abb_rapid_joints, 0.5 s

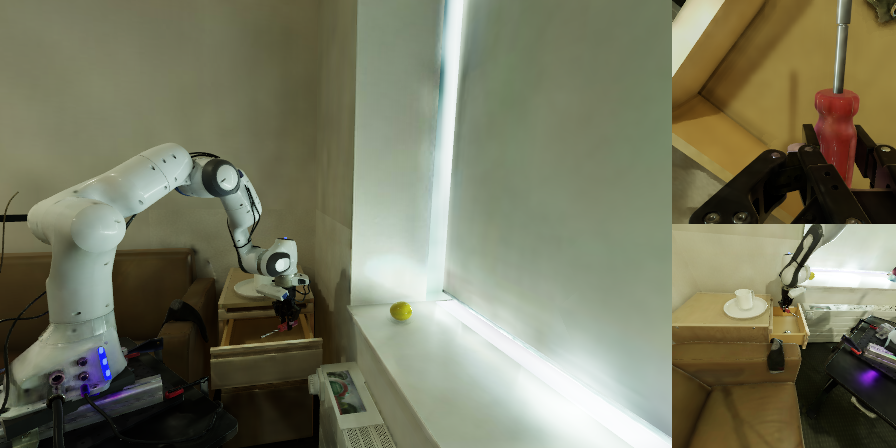R joints 6 58 -1 -94 1 152 3, 649 57 -59, -1 -1 -100, -2 100 -1, 30. Camera -201 -843 520, 78 61 -14, 62 -79 2
MoveAbsJ [6.3,58.1,-0.9,-93.6,0.7,151.6,2.9], vmax, fine, tool0;
g_MoveTo 29.6;

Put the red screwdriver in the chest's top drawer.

MoveAbsJ [6.2,70.1,-0.6,-83.4,1.0,153.7,3.0], vmax, fine, tool0;
g_MoveTo 0.0;
